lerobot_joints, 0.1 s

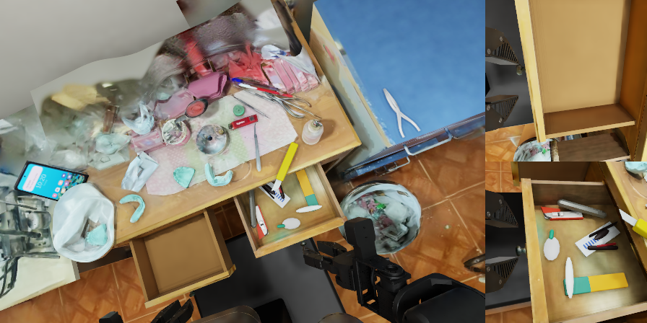R joints 100 -25 -37 -153 -67 34 6, 53 -260 0, 32 41 -85, -8 -89 -46, 40. L joints 93 43 13 -161 58 35 23, 35 134 -2, 20 -40 -90, -11 -92 38, 41. Camera 178 -237 769, 22 9 -97, -36 -92 -16
{"right_j1.pos": 99.8, "right_j2.pos": -24.5, "right_j3.pos": -37.4, "right_j4.pos": -152.6, "right_j5.pos": -67.3, "right_j6.pos": 33.9, "right_j7.pos": 6.4, "right_grip.pos": 38, "left_j1.pos": 92.5, "left_j2.pos": 42.6, "left_j3.pos": 13.2, "left_j4.pos": -160.9, "left_j5.pos": 58.3, "left_j6.pos": 34.8, "left_j7.pos": 22.6, "left_grip.pos": 38}

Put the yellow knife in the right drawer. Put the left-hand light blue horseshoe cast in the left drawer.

{"right_j1.pos": 101.8, "right_j2.pos": -24.5, "right_j3.pos": -42.2, "right_j4.pos": -153.9, "right_j5.pos": -72.3, "right_j6.pos": 35.8, "right_j7.pos": 5.9, "right_grip.pos": 39, "left_j1.pos": 93.4, "left_j2.pos": 43.6, "left_j3.pos": 17.3, "left_j4.pos": -162.6, "left_j5.pos": 61.3, "left_j6.pos": 36.6, "left_j7.pos": 22.9, "left_grip.pos": 39}
